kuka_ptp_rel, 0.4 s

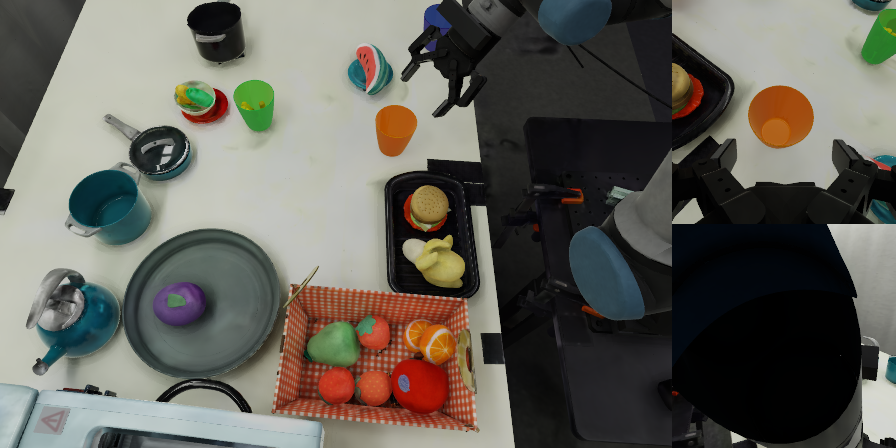R joints -255 -76 127 -130 -54 -120, 378 -323 117, 53 30 -79, 63 -77 12, 85. Camera 499 274 750, 2 -46 -89, -100 -7 1

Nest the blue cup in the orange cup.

PTP_REL {A1 1.55, A2 -0.44, A3 -0.76, A4 -3.72, A5 -6.95, A6 -2.53}
GRIP(85.0)
